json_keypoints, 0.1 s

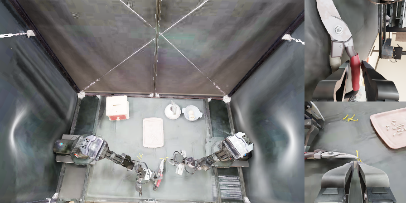R -65 -107 43, 19 80 -57, 97 -25 -3, 3. L -172 -47 42, -28 -84 -46, -23 -41 88, 19. Camera -215 21 1247, 44 -1 -90, 2 -100 2
{"right": {"points": [-87.0, -202.9, 111.7, -76.1, -104.1, 43.5, -53.4, -110.0, 42.7]}, "left": {"points": [-138.1, 53.2, 97.3, -176.8, -55.6, 59.0, -167.8, -39.4, 24.2]}}

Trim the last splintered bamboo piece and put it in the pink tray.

{"right": {"points": [-32.2, -186.7, 127.5, -27.0, -96.0, 48.5, -7.6, -100.5, 47.1]}, "left": {"points": [-140.8, 48.5, 103.3, -175.6, -52.4, 47.6, -170.8, -42.8, 30.8]}}
